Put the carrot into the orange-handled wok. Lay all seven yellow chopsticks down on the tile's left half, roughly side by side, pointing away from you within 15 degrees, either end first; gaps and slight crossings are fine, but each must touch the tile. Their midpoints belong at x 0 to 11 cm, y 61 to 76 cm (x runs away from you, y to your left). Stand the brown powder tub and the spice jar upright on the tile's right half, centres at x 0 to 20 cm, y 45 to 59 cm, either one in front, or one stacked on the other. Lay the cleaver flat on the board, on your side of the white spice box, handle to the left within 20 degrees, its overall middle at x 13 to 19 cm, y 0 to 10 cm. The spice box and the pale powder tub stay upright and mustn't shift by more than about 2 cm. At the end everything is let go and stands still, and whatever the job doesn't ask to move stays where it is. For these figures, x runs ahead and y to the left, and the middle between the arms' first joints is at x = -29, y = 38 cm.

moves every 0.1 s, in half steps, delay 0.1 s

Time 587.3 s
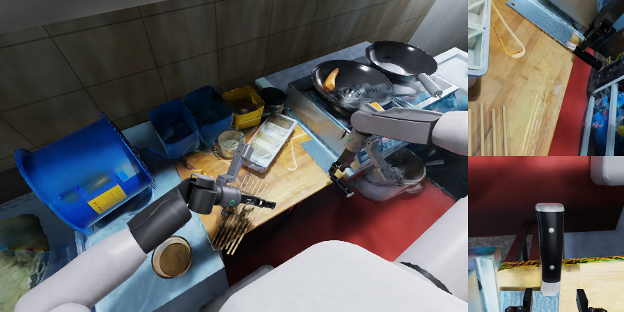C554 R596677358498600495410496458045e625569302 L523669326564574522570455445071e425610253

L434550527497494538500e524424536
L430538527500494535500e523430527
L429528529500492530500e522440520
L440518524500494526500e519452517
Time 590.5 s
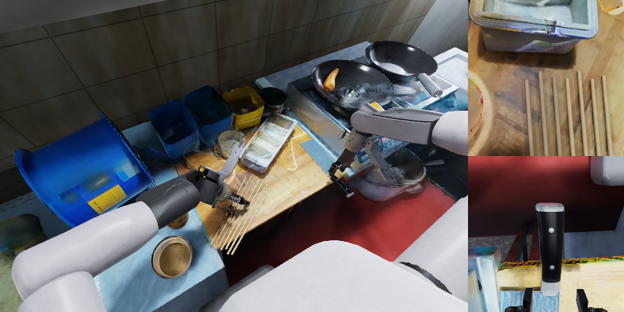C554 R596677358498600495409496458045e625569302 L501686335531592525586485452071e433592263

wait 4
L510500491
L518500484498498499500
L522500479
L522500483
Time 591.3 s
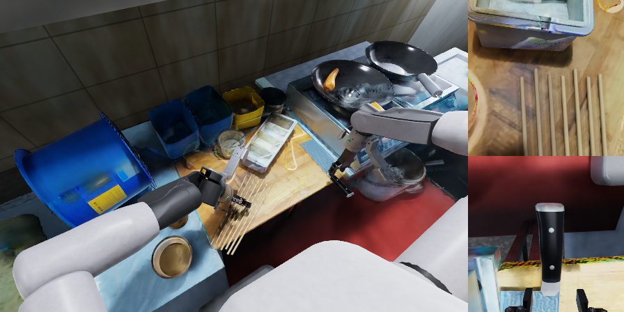C554 R596677358498600495409496458045e625569302 L503686333530592525587484453071e433592263

L524500484
L523500486
L517502492
L514502493
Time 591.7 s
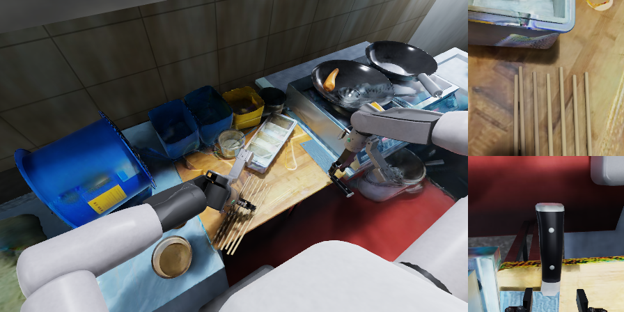C554 R596677358498600495409496458045e625569302 L507686331530592525587484453071e434593263

L515500491
L517500490
L517500492
L514500493e500516500
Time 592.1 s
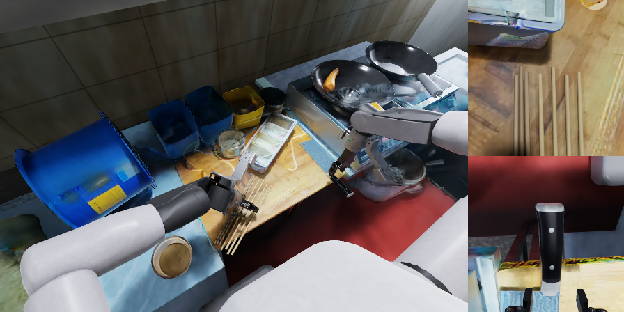C554 R596677358498600495409496458045e625569302 L509686329530592525587484453071e434593264

L514500493e498516499
L512502492
L509502493
L509502493
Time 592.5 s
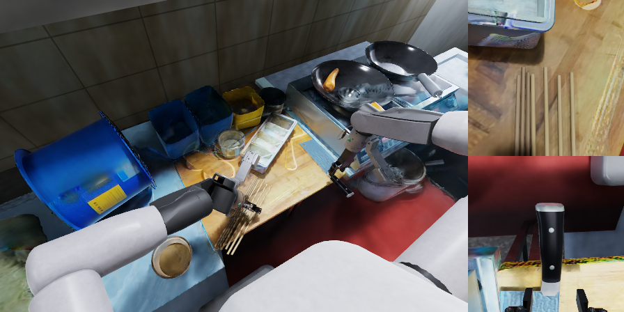C554 R596677358498600495409496458045e625569302 L511686328530592525587484453071e434595264

L511500494
L511500494
L511500494
L509502493
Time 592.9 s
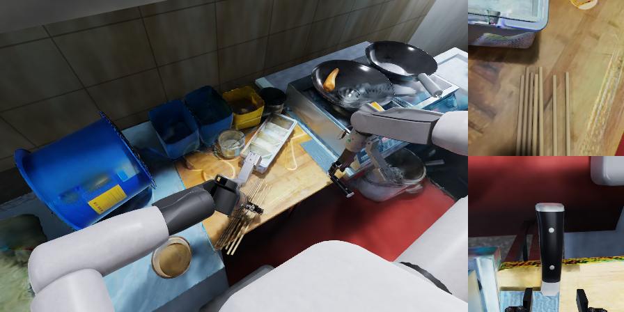C554 R596677358498600495409496458045e625569302 L513686328530592525587484453071e435595265

L509504495504500506500
L506506496507500514500e513510510
L507508494509502519500e519512512
L509510495509502519500
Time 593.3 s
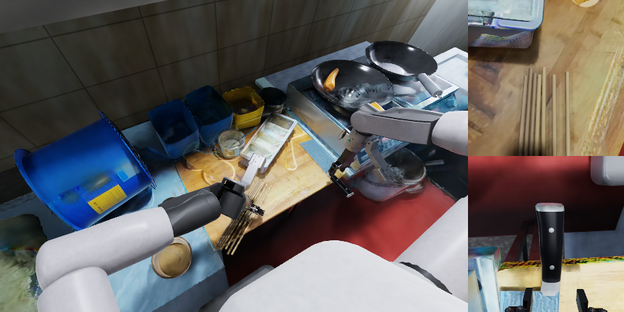C554 R596677358498600495409496458045e625569302 L513686328523593529588493453071e437596266

L509506493505502509500
L507504494500502500488
L501502498500500500488
L497502501500498500481e495518496
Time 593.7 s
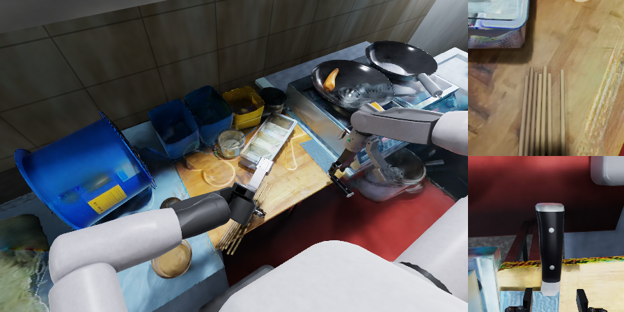C554 R596677358498600495409496458045e625569302 L514687327518593531587500451063e439597267

L498502499500500500487e493520495
L499502497498500499493
hold
hold
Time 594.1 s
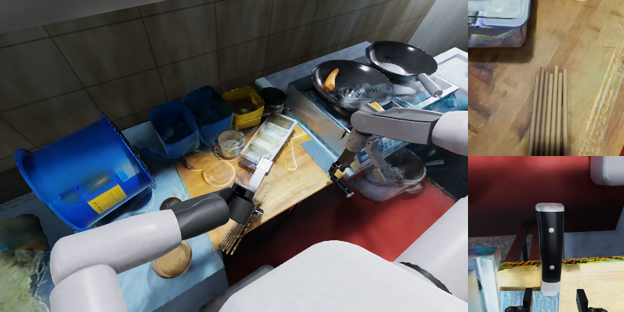C554 R596677358498600495409496458045e625569302 L514687327518593531588499452048e439598267

hold
L499500502502500501495
L499500502502500501495
L500500500500500500494
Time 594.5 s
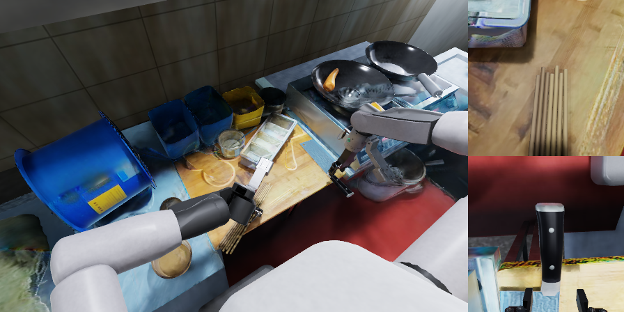C554 R596677358498600495409496458045e625569302 L514687327517593531587500451045e439599267

L501498498500500500494
L500500500500500500495
L500500500500500500495
L500500500500500500507
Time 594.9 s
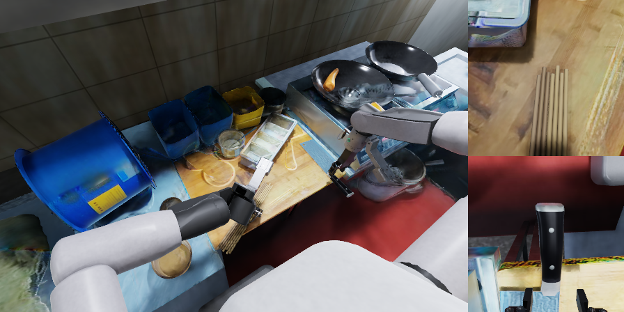C554 R596677358498600495409496458045e625569302 L514687327517593531587500451043e439599267

hold
hold
hold
L499492502
L499484502
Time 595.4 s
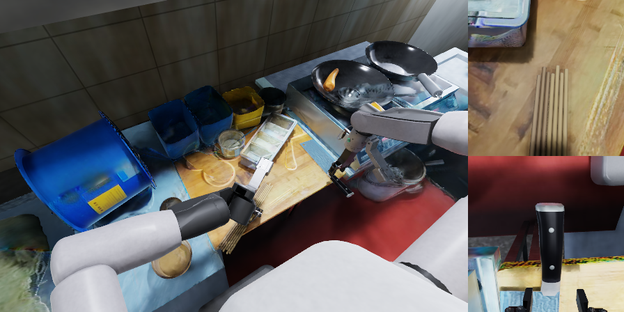C554 R596677358498600495409496458045e625569302 L514687327518593531587500451043e438598267

L502444486
L507410468
L475406472503494499500e459462469
L439418479503490499500e441468454
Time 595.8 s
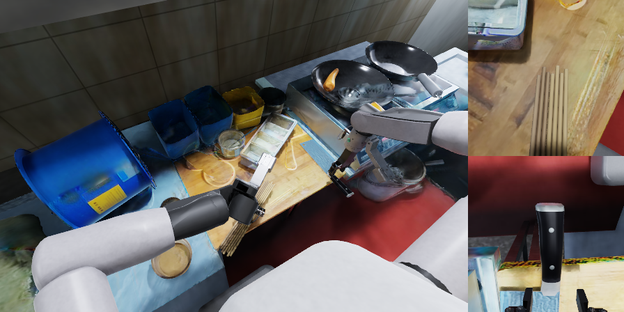C554 R596677358498600495409496458045e625569302 L514675322517594531588499453043e435592264

L418430483502486501500
L414432483502486501500
L409434483502486501500
L409434485502486501500
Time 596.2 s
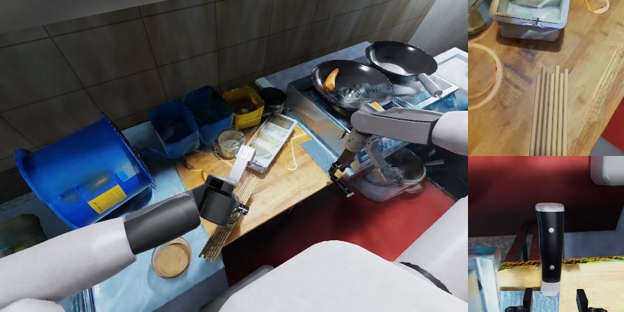C554 R596677358498600495409496458045e625569302 L498661318514594532592499461043e424584253

L411434484502486501500
L409434483502484501500
L445460492502490501500
L471480503502494505500
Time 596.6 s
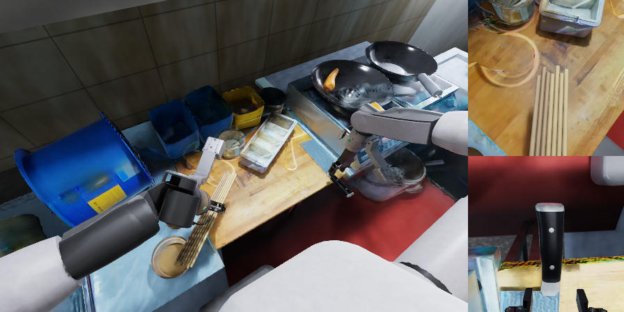C554 R596677358498600495409496458045e625569302 L482650314513593534595497470043e417572239

L496498498e498504499
Le492520503
Le490526502
Le490526504
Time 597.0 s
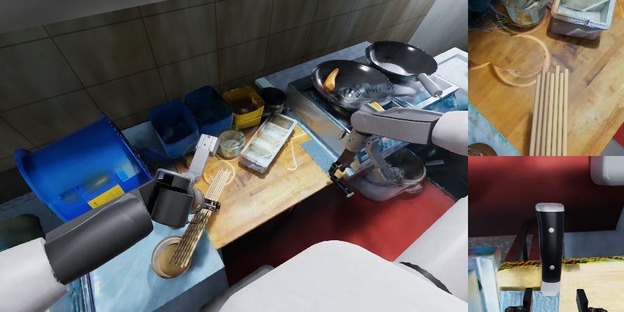C554 R596677358498600495409496458045e625569302 L479648314512593535596499471043e418565235

Le488526502
Le488526502
Le488526502
L496500498500500500500e495502496
L481500494501498498500e486512481
L457502488502494496500e469524461
L439506479500490494500e460538442
L426510471501488492500e455548422
L412516461503486493500e455556405
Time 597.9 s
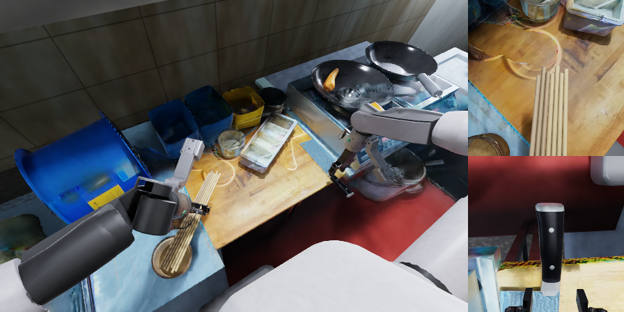C554 R596677358498600495409496458045e625569302 L470649311512592536597497475043e413570227

L405522447500482494500e463560391
L404528435500480494500e474562382
L400532427500480496500e486562375
L405536416497478497500e501558374
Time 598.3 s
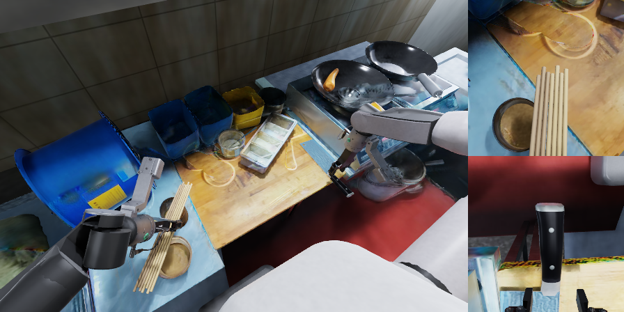C554 R596677358498600495409496458045e625569302 L451653301511591539599494486043e407582205

L413536413498476499500e515552378
L424534412496478500500e523544388
L438532415495482502500e530534404
L449526426495484502500e532526420
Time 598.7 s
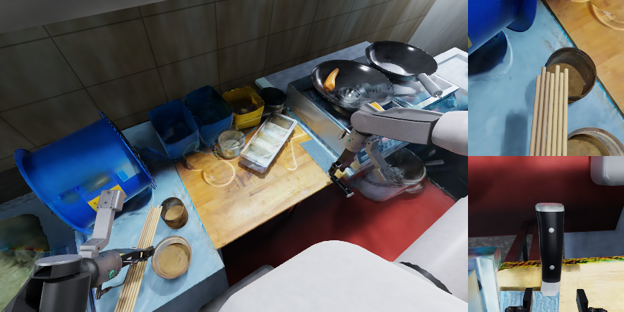C554 R596677358498600495409496458045e625569302 L433660284504592538600495501043e409591183

L464520441496486500500e528516440
L478512465497492501500e517508464
L492506483e508504486
L498502495
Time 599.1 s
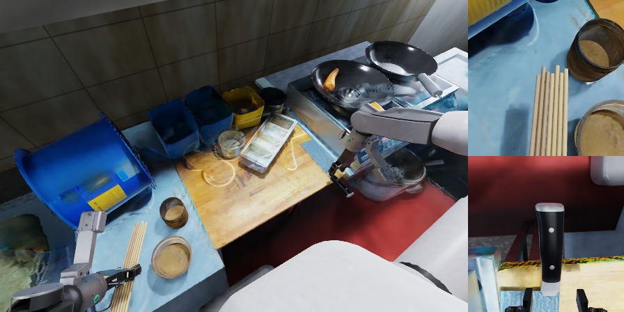C554 R596677358498600495409496458045e625569302 L427663274501593537600496508043e413595172

hold
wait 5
L497506501500496500500e499500502
L489520506503488499500e498500506
L481538509503478499500e495500511
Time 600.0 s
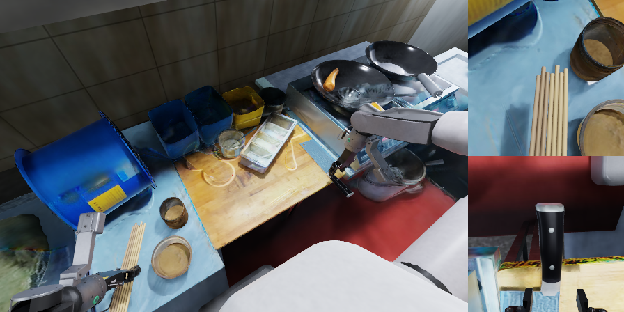C554 R596677358498600495409496458045e625569302 L426664274500593537599496511043e414595172

L470556505500468500500e491500516
L467566495498462499500e490500518
L463572480496460500500e491500516
L465568470494464504500e494500515
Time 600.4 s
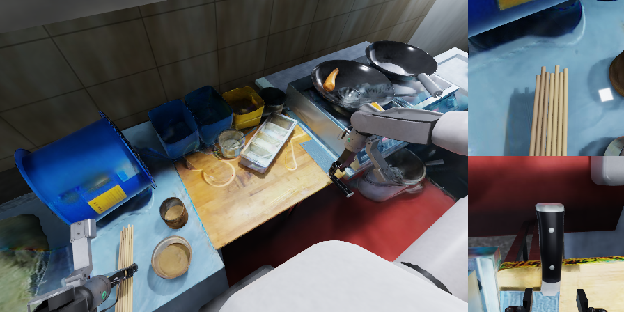C554 R596677358498600495409496458045e625569302 L419675274490592537594496535043e412595174

L472556469492470503500e495500513
L483534478495482502500e496500509
L493514491497494501500e498500504
hold
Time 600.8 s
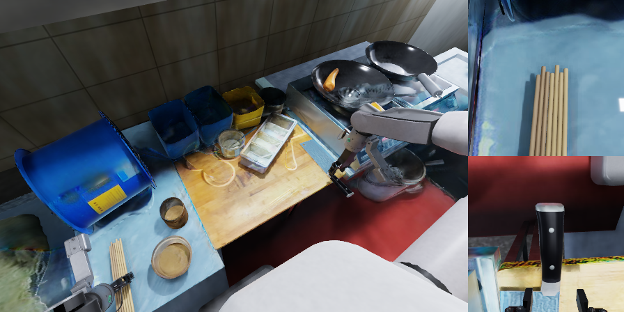C554 R596677358498600495409496458045e625569302 L414685269482593531586500551043e411595176

L498498504
L498498504
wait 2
L499512502
L499524502
L503522499
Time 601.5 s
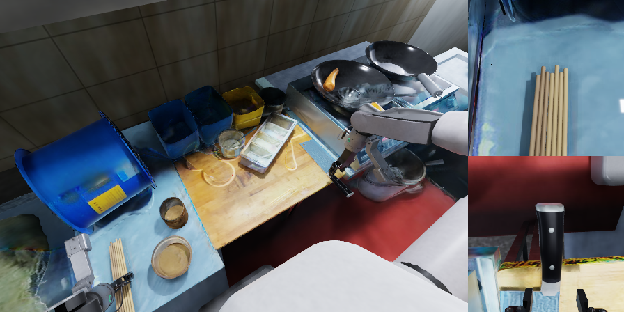C554 R596677358498600495409496458045e625569302 L414686270481593531586500552043e411595177

L503514499
L501512498
L501510498500500500514
L501506498500500500514
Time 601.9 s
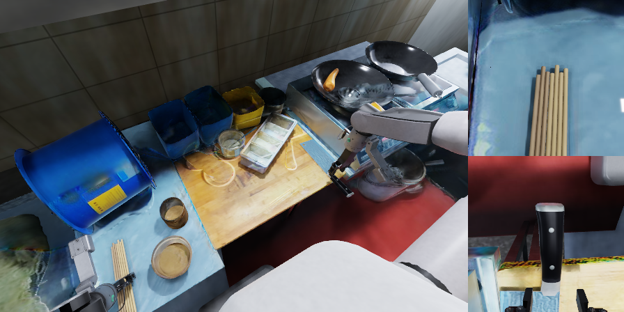C554 R596677358498600495409496458045e625569302 L414689270481593531586500552045e410595178

L501502498500500500509
hold
hold
hold
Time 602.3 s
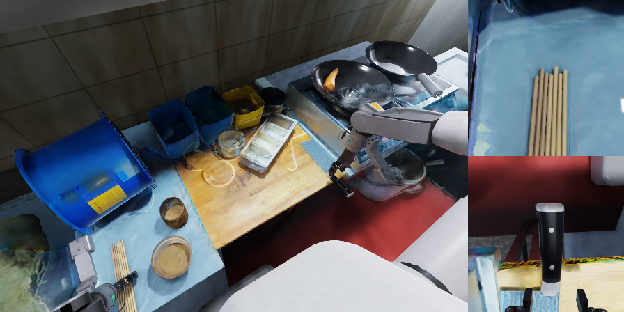C554 R596677358498600495409496458045e625569302 L414689269481593531586500552056e411595177

hold
L493464495500502500500
L486428492500506500500
L467412490504514500506
L454416485504520500506
L444418478504520502508
